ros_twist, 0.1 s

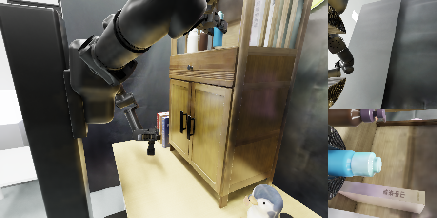R 505 -133 793, 89 42 -19, 44 -90 6, 39. L 203 2 262, -36 -86 37, 92 -40 -2, 72. Camera -26 -759 644, 37 89 -27, 92 -39 0

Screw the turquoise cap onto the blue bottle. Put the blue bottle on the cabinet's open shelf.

right_twist: {linear: {x: 0.004, y: -0.001, z: -0.035}, angular: {x: 0.00, y: 0.00, z: 0.00}}
right_gripper: {position: 0.000}
left_twist: {linear: {x: 0.000, y: 0.000, z: 0.000}, angular: {x: 0.00, y: 0.00, z: 0.00}}
left_gripper: {position: 0.072}
